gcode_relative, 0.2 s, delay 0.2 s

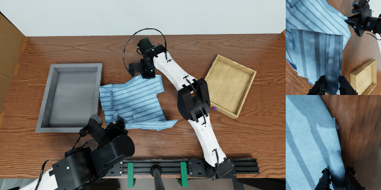R 470 53 33, 12 26 -96, 98 13 15, 12. L 166 132 233, 72 -15 -68, 55 -47 69, 12. Camera 64 35 799, 35 3 -94, 1 -100 -3

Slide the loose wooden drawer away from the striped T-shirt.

T1 G91 G1 X12.6 Y-21.7 Z0.5 A-0.1 B-0.3 C-3.5 S0.0
T2 G91 G1 X-4.0 Y1.1 Z-23.1 A-1.8 B0.5 C-0.5 S0.0
